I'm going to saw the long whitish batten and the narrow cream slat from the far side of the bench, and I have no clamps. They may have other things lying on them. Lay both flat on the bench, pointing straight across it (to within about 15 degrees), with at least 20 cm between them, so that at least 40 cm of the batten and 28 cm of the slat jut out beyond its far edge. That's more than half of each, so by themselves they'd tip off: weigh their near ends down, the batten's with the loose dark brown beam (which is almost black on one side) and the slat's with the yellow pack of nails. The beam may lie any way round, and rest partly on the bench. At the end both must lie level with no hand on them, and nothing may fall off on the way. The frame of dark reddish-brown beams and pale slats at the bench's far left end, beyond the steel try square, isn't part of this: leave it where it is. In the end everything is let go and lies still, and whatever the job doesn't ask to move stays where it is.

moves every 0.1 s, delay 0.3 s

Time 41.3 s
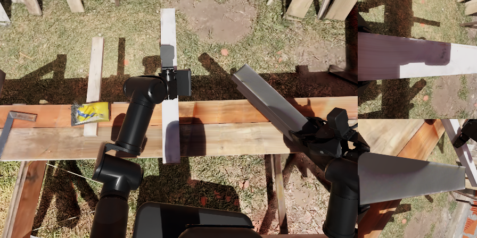C571 R600728325446566553570500571069e613723223 L490750382498583555600500504063e461693279

R456504487499477502490e516488504
R456504489498479501490
R454503492498480501490
R451500496499482502490
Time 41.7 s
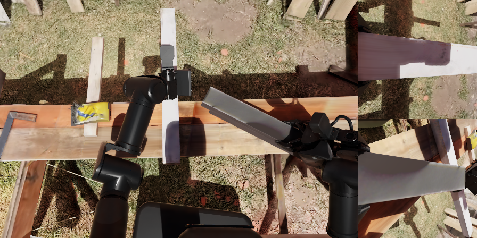C571 R584728318431565532542500591069e617721223 L490750382498583555600500504063e461693279

R450499499500484503490e503492523
R450498503500487503490e501492525
R452498504499489502490
R452497509499493502490
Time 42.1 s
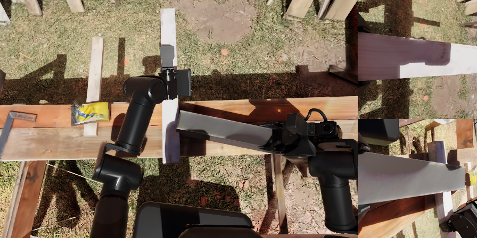C571 R566729315425565512517500599069e618719229 L490750382498583555600500504063e461693279

R451495511499495502490
R452495512500496502490
R452494512500496503490e480498529
R456499511499496503490e481498525
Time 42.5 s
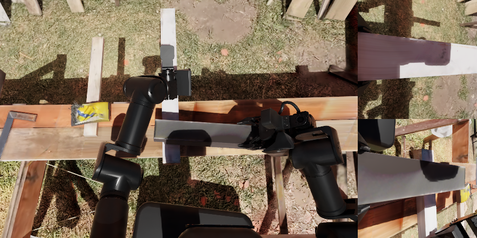C571 R547728317423564502503500600069e615717239 L490750382498583555600500504063e461693279

R461503509499496502490
R474512506499497502490
R485519502
R494520501
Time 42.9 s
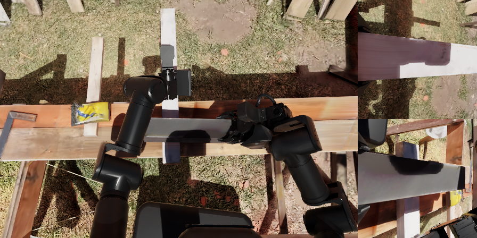C571 R530727321422562499498499600069e608717249 L490750382498583555600500504063e461693279

R496517499
R496508498
R496503498
R496501499
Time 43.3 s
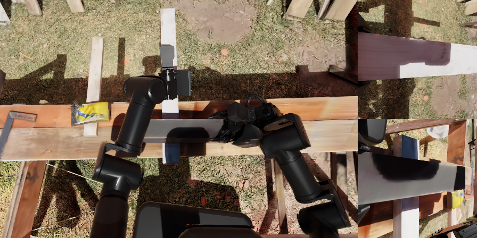C571 R526733322421562498496499600069e604718250 L490750382498583555600500504063e461693279

R496501499
R496501499
R497500499
hold
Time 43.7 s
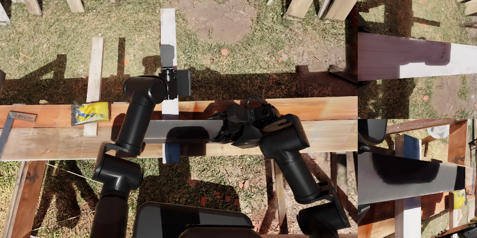C571 R526735322421562498496499600069e604719249 L490750382498583555600500504063e461693279

hold
hold
hold
R500500500500500500524 L500500500500500500524
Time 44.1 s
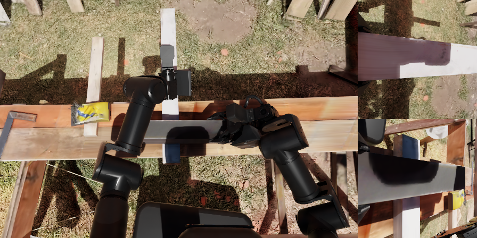C571 R525735322421561497496500600069e604719249 L490750382498583555600500504063e461693279

R500500500500500500524 L500500500500500500524
R501501500500500499521 L500500500500500500521
R503507499498501498508 L500505497499500500507
R502507499 L500506497
R501505499 L500504497
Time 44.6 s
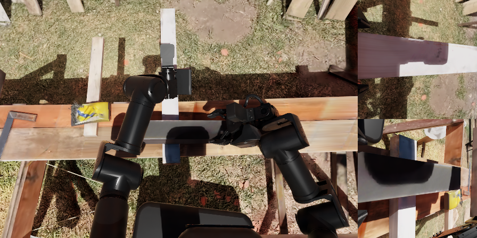C571 R524733322420560497496499600091e603719250 L491749383498583556600500504085e461693279

R501503499 L500502498
R501502499
R503493499 L499492496
R504485500 L500483491
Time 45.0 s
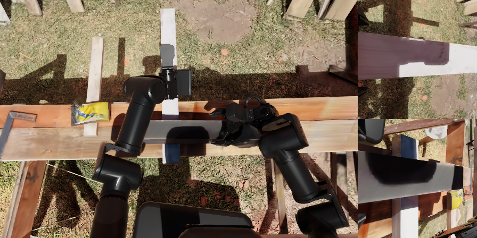C571 R525734322421561497496500600092e604719250 L491750382498583556600500504085e460694279

R511470502 L501469486
R517461502 L502460481
R525459503 L502454480e490507496
R529463503 L502454480e492503498
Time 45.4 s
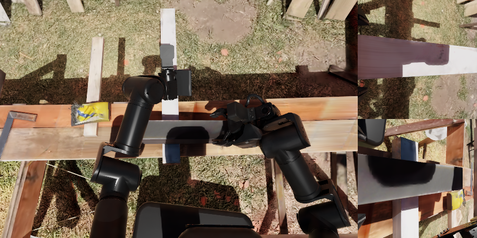C571 R526731321421561496496502600092e605718251 L490745379497584555600501504085e459695278

R527471504 L500463484
R522476503e519484502 L502471487
R512486501e514489500 L502485493
R505494502 L501495498e495499500
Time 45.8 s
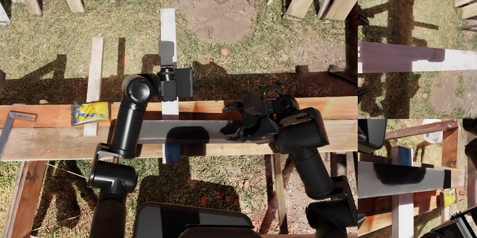C571 R536717322421561496496501600092e610713253 L490728371497583555600500505085e457698277

Le494499501
hold
L501498500
L501498501
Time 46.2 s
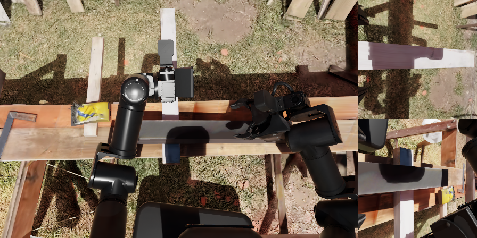C571 R540713322421561497496500600092e614709253 L491723368498583555600499504085e457698276

hold
hold
hold
hold
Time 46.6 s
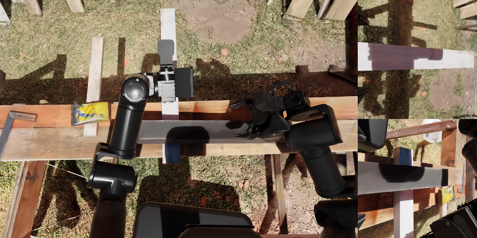C571 R540713323421561497496500600092e614709254 L491723368498583556600500504085e456698276

hold
hold
hold
hold
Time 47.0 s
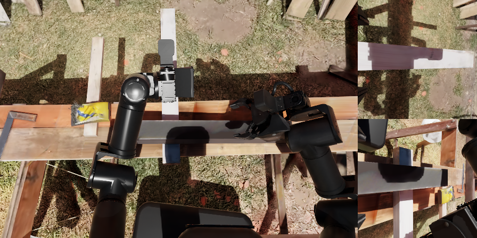C571 R540713323421561497496500600092e614709254 L491723368498583556600500504085e456698276

hold
hold
hold
hold
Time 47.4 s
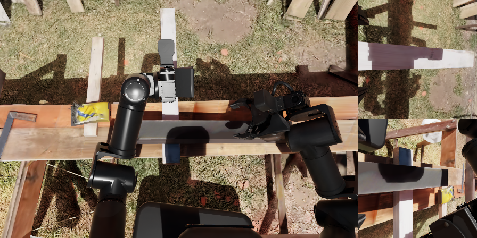C571 R540713323421561497496500600092e614709254 L491723368498583556600500504085e456698276

hold
hold
hold
hold
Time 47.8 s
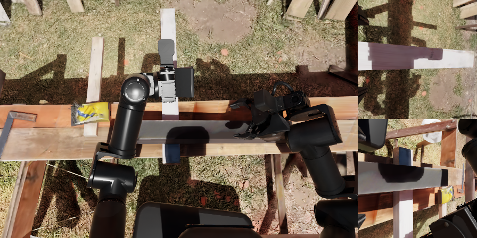C571 R540713323421561497496500600092e614709254 L491723368498583556600500504085e456698276

done
